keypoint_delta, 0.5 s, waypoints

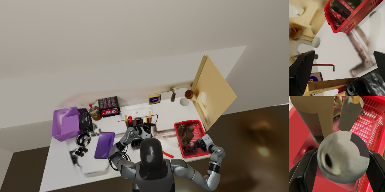R 382 1083 335, -34 71 62, 86 -4 52, 53. L 43 1015 393, 84 49 22, -23 71 -67, 81. Camera 1238, -2 83 56, 100 2 0

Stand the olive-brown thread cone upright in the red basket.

R500509498529501513459509470 L500500500499503497501497503
